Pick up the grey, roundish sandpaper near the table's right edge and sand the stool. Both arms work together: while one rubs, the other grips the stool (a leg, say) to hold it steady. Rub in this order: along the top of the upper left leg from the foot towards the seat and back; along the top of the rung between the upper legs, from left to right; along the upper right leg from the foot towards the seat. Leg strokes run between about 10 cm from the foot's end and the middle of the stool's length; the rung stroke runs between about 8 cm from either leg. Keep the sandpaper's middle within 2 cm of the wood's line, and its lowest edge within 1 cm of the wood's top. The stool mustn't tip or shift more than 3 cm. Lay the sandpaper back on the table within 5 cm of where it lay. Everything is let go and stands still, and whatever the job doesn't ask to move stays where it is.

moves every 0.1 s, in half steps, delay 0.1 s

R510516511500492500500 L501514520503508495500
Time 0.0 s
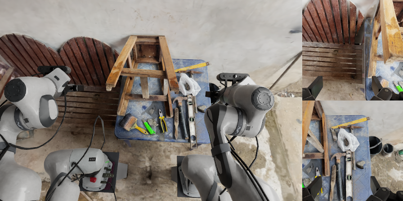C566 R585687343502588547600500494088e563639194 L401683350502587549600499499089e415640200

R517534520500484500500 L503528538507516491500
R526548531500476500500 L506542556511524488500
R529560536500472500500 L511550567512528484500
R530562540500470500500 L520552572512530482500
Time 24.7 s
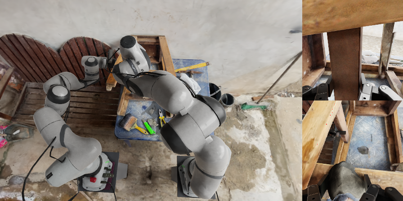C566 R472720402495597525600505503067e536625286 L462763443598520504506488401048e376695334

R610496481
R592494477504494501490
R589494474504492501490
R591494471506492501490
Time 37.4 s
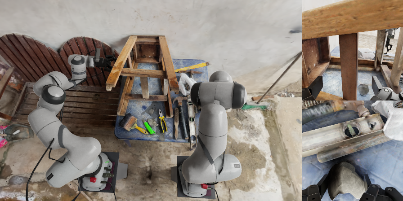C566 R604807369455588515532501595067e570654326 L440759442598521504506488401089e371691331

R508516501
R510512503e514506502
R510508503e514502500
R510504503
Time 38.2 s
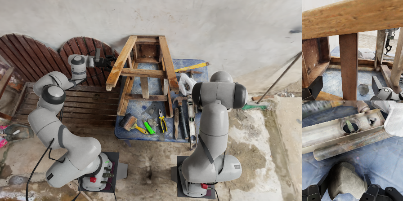C566 R605809369456589516533500594067e572655326 L440759442598521504506488401089e371691331

hold
hold
hold
hold
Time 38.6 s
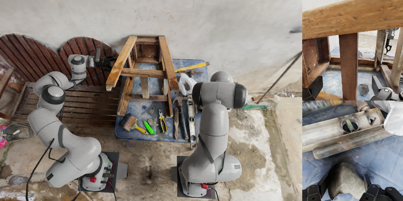C566 R605810369456589515532500595067e572655326 L440759442598521504506488401089e371691331

hold
R500498500500500500521
R500498500500500500521
R500498500500500500521
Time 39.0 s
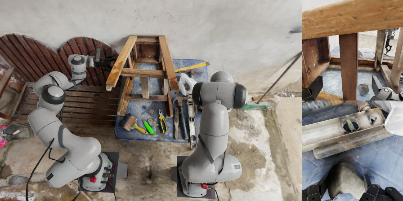C566 R605810369456589515532500595074e572655326 L440759442598521504506488401089e371691331

R500498500500500500514
R500498500500500500505
hold
hold
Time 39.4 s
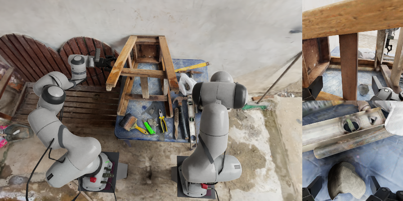C566 R605809369456589515532500595088e572654326 L440759442598521504506488401089e371691331

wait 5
R517462494
R535424487
R554384480
R559356476e530398425
R533384477501504508500e525416436
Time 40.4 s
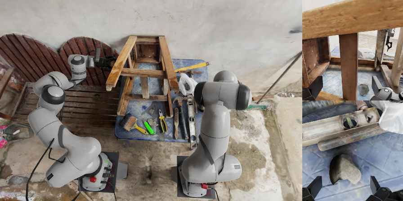C566 R614799368459590513530500595088e574648322 L440759442598521504506488401089e371691331

R506422483501504510500
R486462486501504510500
R478490485497502506500
R478502487497500505500
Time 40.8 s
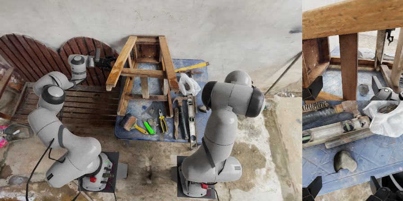C566 R617789367458589516532498595088e577641316 L440759442598521504506488401089e371691331

R481504491497500505500
R485502494
R492500499
hold
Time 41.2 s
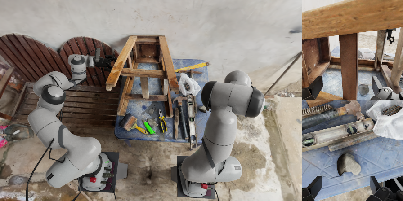C566 R614789366456589515532500595088e577640316 L440759442598521504507488401089e371691331

hold
R506500501
R506500501
R504502501
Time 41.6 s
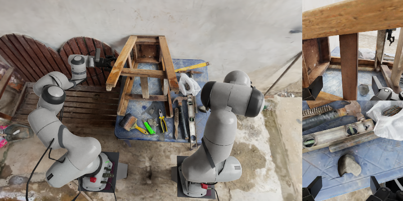C566 R614789366456589515532500595088e576640316 L440759442598521504507488401089e371691331

hold
hold
hold
hold
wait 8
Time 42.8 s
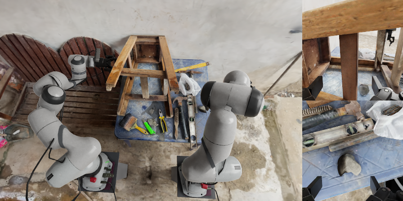C566 R615789366456589515532500595088e576641316 L440759442598521504507488401089e371691331

hold
hold
hold
hold
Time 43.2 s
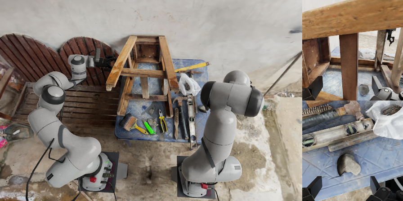C566 R615789366456589515532500595088e576641316 L440759442598521504507488401089e371691331

done
